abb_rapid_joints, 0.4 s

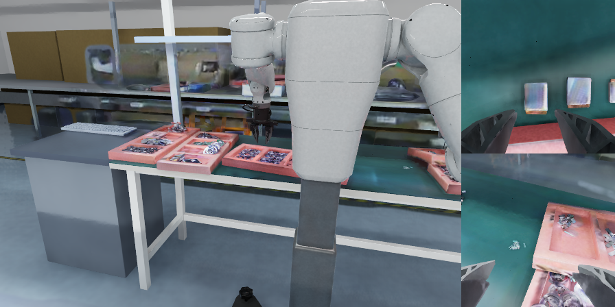R joints -111 -67 138 -113 -3 38 69, 356 -418 166, 74 28 -61, 36 -93 0, 79. L joints 168 77 -98 -56 -145 39 -13, 528 273 45, 7 -2 -100, -24 -97 0, 37. Camera -859 0 464, 91 28 -32, 29 -96 0
T_ROB_R: MoveAbsJ [-111.2,-66.5,137.8,-112.7,-2.7,38.1,69.2], vmax, fine, tool0;
T_ROB_R: g_MoveTo 78.8;
T_ROB_L: MoveAbsJ [167.6,76.7,-97.8,-56.1,-145.3,39.1,-13.1], vmax, fine, tool0;
T_ROB_L: g_MoveTo 37.1;

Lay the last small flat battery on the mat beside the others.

T_ROB_L: MoveAbsJ [164.0,68.0,-92.3,-57.4,-143.0,38.9,-15.7], vmax, fine, tool0;
